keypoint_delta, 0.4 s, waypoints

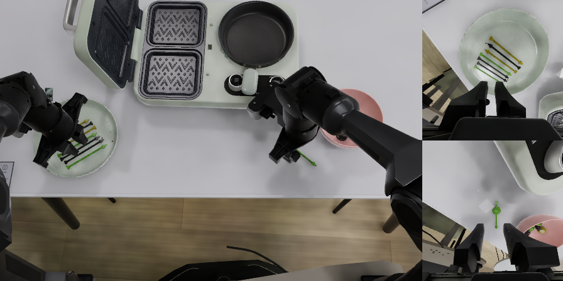R 137 797 276, 11 99 -4, 68 -4 74, 37. L -306 797 283, 12 99 -5, 42 -1 91, 11. Camera 857, -4 94 34, 100 4 0

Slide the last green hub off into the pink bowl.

R502501503505500496509497504 L504498500505499501508501509
